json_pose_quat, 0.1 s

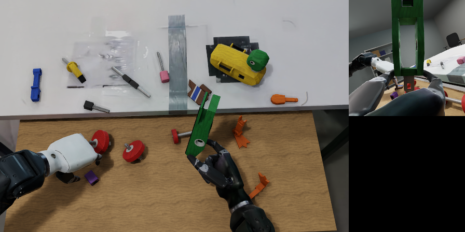R 428 -52 68, 37 88 30, 89 -25 -38, 51, tips 1 95 172, 1 162 187, -13 98 116, -31 103 119, -51 105 116. L 387 212 -6, -19 -18 -97, 68 -73 0, 49, tips 36 83 177, 37 148 185, 37 94 119, 53 96 115, 70 102 111. Camera 126 -17 905, 42 2 -91, 4 -100 0
{"right": {"position": [0.428, -0.052, 0.068], "rotation": [0.573, -0.550, -0.219, -0.567], "gripper": 0.051, "thumb": [0.001, 0.095, 0.172], "index": [0.001, 0.162, 0.187], "middle": [-0.013, 0.098, 0.116], "ring": [-0.031, 0.103, 0.119], "little": [-0.051, 0.105, 0.116]}, "left": {"position": [0.387, 0.212, -0.006], "rotation": [0.048, 0.922, 0.365, -0.120], "gripper": 0.049, "thumb": [0.036, 0.083, 0.177], "index": [0.037, 0.148, 0.185], "middle": [0.037, 0.094, 0.119], "ring": [0.053, 0.096, 0.115], "little": [0.070, 0.102, 0.111]}}

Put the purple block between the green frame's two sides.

{"right": {"rotation": [0.574, -0.549, -0.219, -0.567], "gripper": 0.002}, "left": {"position": [0.386, 0.209, -0.018], "rotation": [0.048, 0.923, 0.363, -0.123], "gripper": 0.046}}
